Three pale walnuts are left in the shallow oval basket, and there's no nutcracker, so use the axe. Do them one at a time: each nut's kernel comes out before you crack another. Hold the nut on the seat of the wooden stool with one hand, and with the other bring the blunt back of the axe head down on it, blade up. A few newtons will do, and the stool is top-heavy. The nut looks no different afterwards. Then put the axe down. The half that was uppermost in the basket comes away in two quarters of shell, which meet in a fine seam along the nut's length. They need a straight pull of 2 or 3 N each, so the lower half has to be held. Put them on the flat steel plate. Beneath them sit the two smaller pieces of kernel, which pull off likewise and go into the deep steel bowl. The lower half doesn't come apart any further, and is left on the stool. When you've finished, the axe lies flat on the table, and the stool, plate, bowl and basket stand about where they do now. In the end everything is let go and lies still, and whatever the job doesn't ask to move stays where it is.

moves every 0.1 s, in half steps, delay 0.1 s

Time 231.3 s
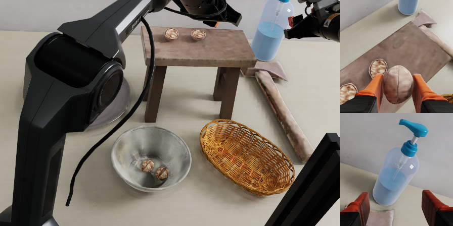C545 R596615462480533592587462532058 L536606427540571558584497446031

R376416454553430498500 L502482502
R372432425544426503500 L502482502
R372444405538422504500 L500484502
R377462391527424507500 L500484502
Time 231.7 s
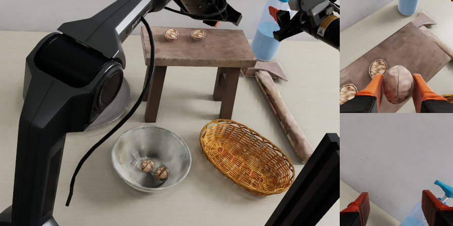C545 R578607455449514585572454551058 L536606427540571558584497446031

R382474386521426506500 L500484502
R389490395511436507500 L500484502
R392500403507444507500 L500486502
R402510420501454506500 L500486502
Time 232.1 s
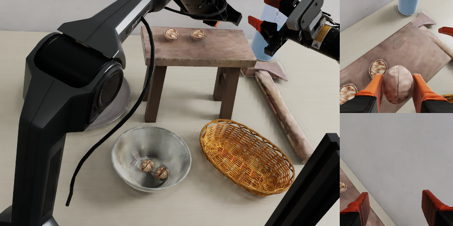C545 R559605436419504558549451572058 L536606427540571558584497446031

R415518436497464506500 L500486502
R433518452496474504500 L500486502
R446514462498478504500 L500486502
R461508471498484504500 L500486502
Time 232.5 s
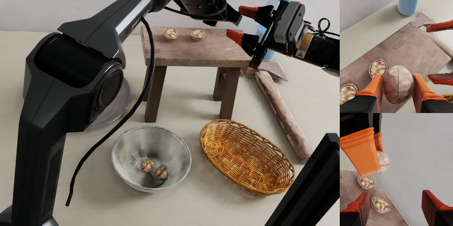C545 R547609428410504544537454581058 L536606427540571558584497446031

R470504477500488502500 L500486502
R482498484502492502500 L500486502
R487496490 L502488502
R491494493 L502490502
